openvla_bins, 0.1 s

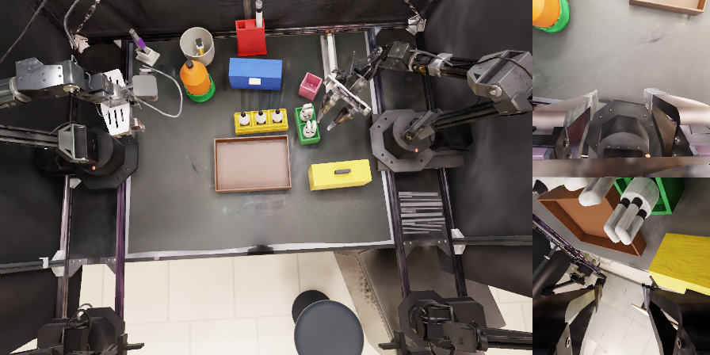R 166 -155 912, -60 69 41, 80 46 39, 38. L -320 -151 810, 15 15 98, 21 96 -18, 47. Camera 1020, 0 -19 -98

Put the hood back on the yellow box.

129 131 127 136 125 117 141 128 128 128 128 128 128 173
